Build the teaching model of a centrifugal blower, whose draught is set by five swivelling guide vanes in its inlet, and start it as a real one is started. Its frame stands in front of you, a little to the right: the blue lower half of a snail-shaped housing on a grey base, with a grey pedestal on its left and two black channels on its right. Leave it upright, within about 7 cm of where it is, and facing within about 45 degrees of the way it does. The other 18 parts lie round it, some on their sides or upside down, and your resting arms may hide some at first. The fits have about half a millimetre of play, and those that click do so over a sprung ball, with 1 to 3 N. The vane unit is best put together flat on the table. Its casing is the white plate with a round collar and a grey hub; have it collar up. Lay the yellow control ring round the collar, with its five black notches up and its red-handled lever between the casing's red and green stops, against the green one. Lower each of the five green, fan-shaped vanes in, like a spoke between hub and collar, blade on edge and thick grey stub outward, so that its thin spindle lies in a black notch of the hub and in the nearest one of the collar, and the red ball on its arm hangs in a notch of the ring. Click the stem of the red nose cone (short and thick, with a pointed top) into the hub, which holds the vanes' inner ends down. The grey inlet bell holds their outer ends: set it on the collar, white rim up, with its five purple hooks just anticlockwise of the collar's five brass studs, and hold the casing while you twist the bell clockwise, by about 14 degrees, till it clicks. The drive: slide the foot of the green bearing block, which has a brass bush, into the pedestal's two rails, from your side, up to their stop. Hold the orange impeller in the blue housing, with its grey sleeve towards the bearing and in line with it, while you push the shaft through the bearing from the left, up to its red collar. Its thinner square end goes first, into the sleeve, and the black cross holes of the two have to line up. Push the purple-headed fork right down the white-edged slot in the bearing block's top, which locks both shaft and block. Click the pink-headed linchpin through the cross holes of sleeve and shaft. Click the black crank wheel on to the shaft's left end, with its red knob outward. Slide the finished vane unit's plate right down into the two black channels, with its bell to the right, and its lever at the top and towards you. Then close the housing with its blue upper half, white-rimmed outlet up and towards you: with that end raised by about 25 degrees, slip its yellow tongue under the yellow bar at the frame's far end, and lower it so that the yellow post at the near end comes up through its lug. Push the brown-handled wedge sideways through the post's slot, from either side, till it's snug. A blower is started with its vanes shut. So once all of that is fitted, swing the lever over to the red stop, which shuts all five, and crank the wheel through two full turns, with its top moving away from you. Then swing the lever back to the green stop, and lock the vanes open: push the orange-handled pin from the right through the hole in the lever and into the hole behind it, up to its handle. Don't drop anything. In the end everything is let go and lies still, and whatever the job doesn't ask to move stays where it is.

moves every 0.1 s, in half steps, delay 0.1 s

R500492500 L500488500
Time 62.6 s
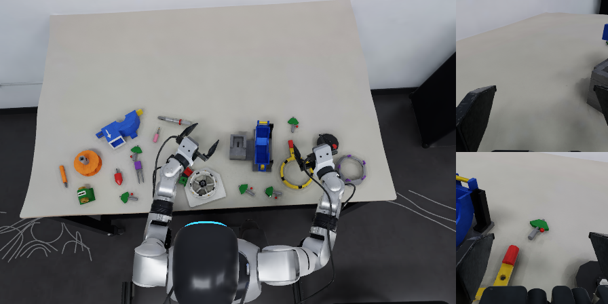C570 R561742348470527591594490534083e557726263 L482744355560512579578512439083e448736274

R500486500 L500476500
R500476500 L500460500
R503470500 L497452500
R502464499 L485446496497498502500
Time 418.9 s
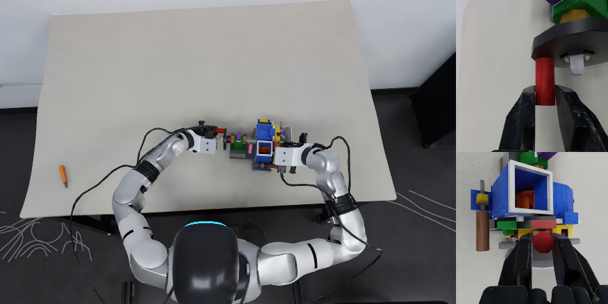C570 R537725336453574548505448586015e570700269 L489744357567554550496570429016e436708295

L498540494
L497534482
L498530474
L498520480
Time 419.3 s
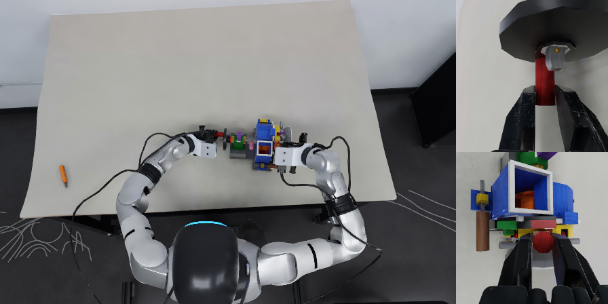C570 R537725336453574548505448586015e570700269 L489751354567554551496571429016e436711294

L500510480
L499506481
L498506480
L497504482
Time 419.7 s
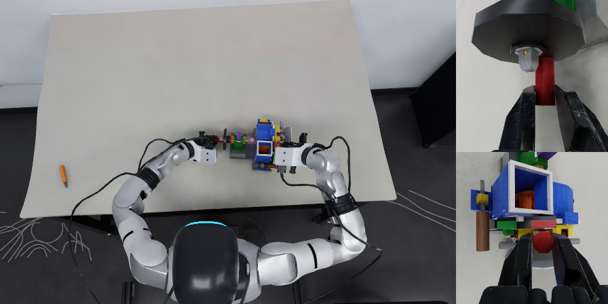C570 R537725336453574548505449586015e570700269 L489752351567554550496571429016e434712292

L499502486
L499498486
L499496486
L499496488
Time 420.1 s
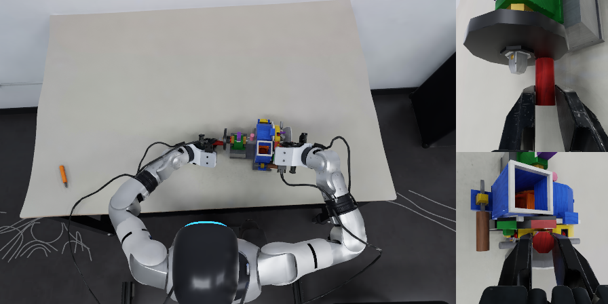C570 R537725336453574548505449586015e570700269 L489751349567554550496571429016e432711291

L500496493
hold
hold
hold
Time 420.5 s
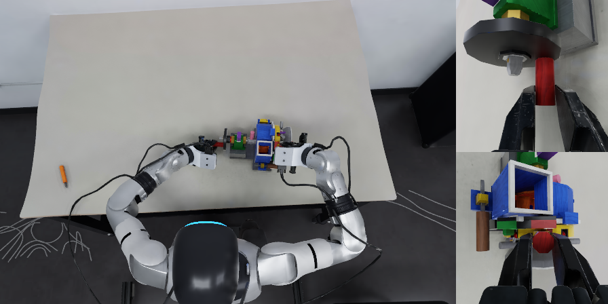C570 R537725336453574548505449586015e570700268 L488751348567554550496571429016e431711291

hold
R503506493510502500490
R501510487520504500490
R500512483529502499490
R500512483532502497490
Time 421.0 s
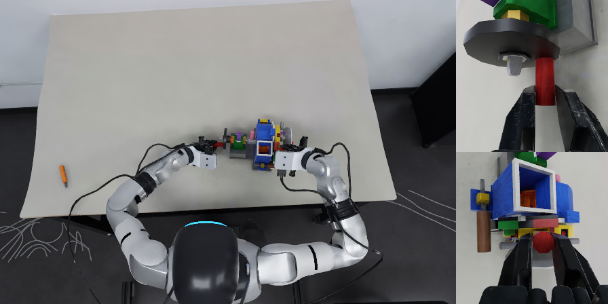C570 R537726334452568556508440580015e571701264 L488751348567554550496571430016e431711291

R500514483532500497490
R499512486534500495490
R500506493522500496490
R501508494519500496490
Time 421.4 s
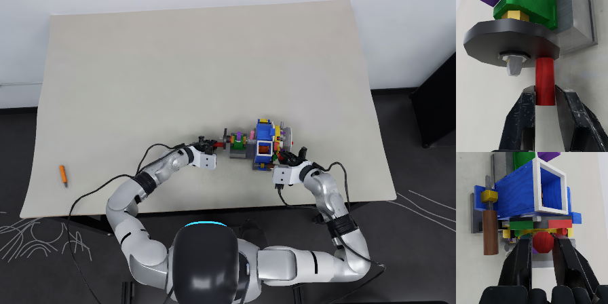C570 R536729331453558567507427568015e571704256 L488751348567554550496571430016e431711291

R501512492516500495490
R502512489519502496490
R500512490519502496490
R501512492521500495490
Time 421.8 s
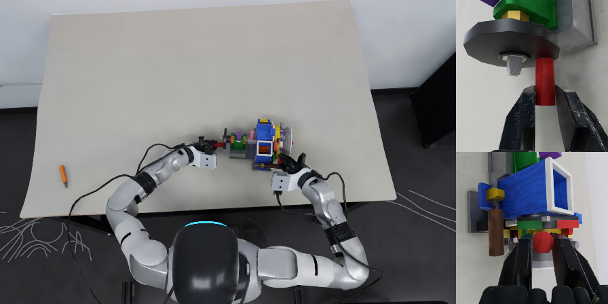C570 R536731329454550574507419559015e570707251 L488751348567554550496571430016e431711291

R501514492521500495490
R501510494515500497490
R502506496506500498490
R502504499
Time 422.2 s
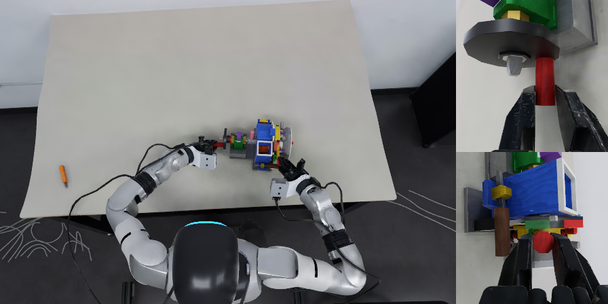C570 R536732329455545577505415552015e570708249 L488751348567554550496571430016e431711291

R502504499
R503504498
R502504499
R502504499
R502504499
R502504499
R502504499500500500515 L500502500500500500515
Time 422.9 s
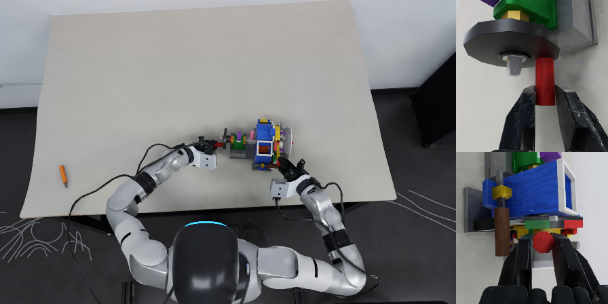C570 R536732329455545577505415552015e570708249 L488751348567554550496571430016e431711291

R502504499499500498515 L500500500500500500515
R500504497499500498512 L500502500500498500510
hold
hold
